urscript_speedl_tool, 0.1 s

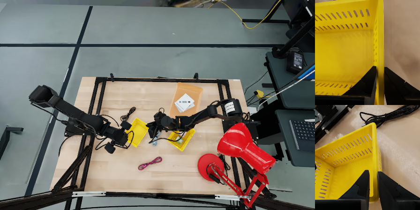R -58 869 270, -85 49 19, 46 51 73, 6. L -192 872 179, 43 90 -10, -54 17 -82, 6. Camera 928, 0 91 42, 100 0 0

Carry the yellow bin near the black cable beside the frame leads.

speedl(in_tool([0.016, -0.018, -0.002, 0.05, 0.11, -0.01]), a=5) # right
rq_move(185) # right
speedl(in_tool([0.000, 0.005, 0.005, 0.00, -0.03, 0.00]), a=5) # left
rq_move(186) # left
